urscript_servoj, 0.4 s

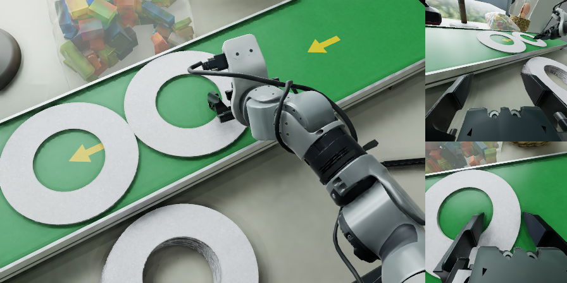R joints -51 -32 15 35 54 44 -22, 445 -226 48, 73 -13 -67, -18 -98 0, 65. L joints 3 27 11 -10 -26 23 -38, 305 164 51, 80 -53 -28, -50 -85 19, 83. Camera 64 26 673, 44 -25 -86, -49 -87 0
servoj([-0.8937, -0.5641, 0.2602, 0.6110, 0.9339, 0.7738, -0.3888]) # right
rq_move(55) # right
servoj([0.0561, 0.4770, 0.1894, -0.1687, -0.4541, 0.4061, -0.6665]) # left
rq_move(0) # left

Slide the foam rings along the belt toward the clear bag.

servoj([-0.9403, -0.4450, 0.3195, 0.5838, 0.9243, 0.7821, -0.4404]) # right
rq_move(52) # right
